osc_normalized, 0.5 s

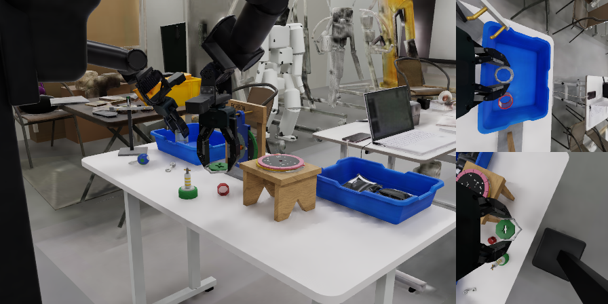R 311 -181 143, 0 -1 -100, -39 92 -1, 66. L 563 331 90, 51 0 -86, 1 -100 0, 48. Camera -436 -1059 540, 64 71 -30, 75 -67 -1

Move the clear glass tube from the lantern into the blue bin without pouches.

[0.000, 0.000, 0.000, 0.000, 0.000, 0.000, 0.53, 0.001, 0.003, -0.173, 0.000, 0.000, 0.000, 0.91]
